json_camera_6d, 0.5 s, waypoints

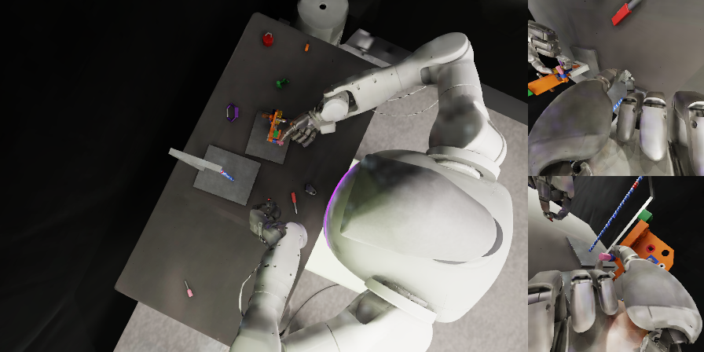R 61 -118 986, -70 68 -24, 5 -28 -96, 28, tips -52 -68 199, -49 -103 198, -29 -70 100, -9 -76 95, 8 -85 85. L 15 100 1007, 30 -35 89, -86 30 41, 8, tips -41 89 189, -40 103 189, -23 78 97, -4 79 90, 17 85 83. Camera 1089, 0 -9 -100
{"right": {"position": [0.061, -0.118, 0.986], "rotation": [0.717, 0.679, -0.159, 0.054, -0.282, -0.958], "gripper": 0.028, "thumb": [-0.052, -0.068, 0.199], "index": [-0.049, -0.103, 0.198], "middle": [-0.029, -0.070, 0.100], "ring": [-0.009, -0.076, 0.095], "little": [0.008, -0.085, 0.085]}, "left": {"position": [0.015, 0.100, 1.007], "rotation": [0.407, 0.889, 0.210, -0.863, 0.299, 0.407], "gripper": 0.008, "thumb": [-0.041, 0.089, 0.189], "index": [-0.040, 0.103, 0.189], "middle": [-0.023, 0.078, 0.097], "ring": [-0.004, 0.079, 0.090], "little": [0.017, 0.085, 0.083]}}

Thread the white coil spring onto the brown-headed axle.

{"right": {"position": [0.061, -0.118, 0.986], "rotation": [0.716, 0.680, -0.159, 0.055, -0.282, -0.958], "gripper": 0.029, "thumb": [-0.052, -0.069, 0.199], "index": [-0.049, -0.102, 0.198], "middle": [-0.029, -0.070, 0.100], "ring": [-0.009, -0.076, 0.095], "little": [0.008, -0.085, 0.085]}, "left": {"position": [0.031, 0.093, 1.001], "rotation": [0.690, 0.717, 0.096, -0.637, 0.539, 0.552], "gripper": 0.000, "thumb": [-0.041, 0.089, 0.189], "index": [-0.040, 0.103, 0.189], "middle": [-0.023, 0.078, 0.097], "ring": [-0.004, 0.079, 0.090], "little": [0.017, 0.085, 0.083]}}
